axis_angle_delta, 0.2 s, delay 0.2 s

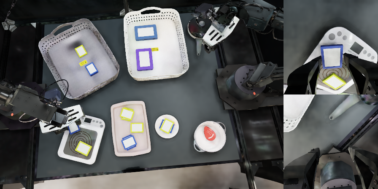R 140 -331 142, -1 0 -100, 63 -78 0, 52. L -112 246 62, 1 3 -100, 35 -94 -3, 40. Camera -232 -28 833, 28 -1 -96, -8 -100 -1

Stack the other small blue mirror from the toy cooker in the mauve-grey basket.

right position: 0.0 0.0 0.0; gripper: 5.3
left position: 8.2 -2.9 4.6; rotation: -0.38 0.25 0.89 2.3; gripper: 3.4
